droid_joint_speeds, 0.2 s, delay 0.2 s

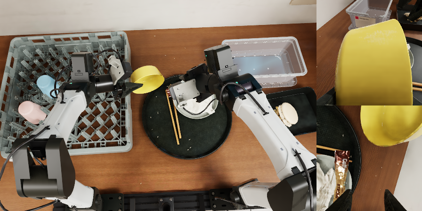R joints 18 87 73 -39 -18 -95, 365 -75 215, 46 48 -75, 71 30 63, 33. L joints -3 99 66 -16 61 45, 392 81 196, 27 -90 -36, -96 -29 1, 46. Camera 24 18 881, 37 0 -93, -5 -100 -1

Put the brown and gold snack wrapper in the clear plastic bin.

[-0.02, 1.32, 1.73, -1.46, 0.22, 0.07, 0.55, 0.20, 0.10, 0.45, -0.35, -0.83, 0.66, 1.00]
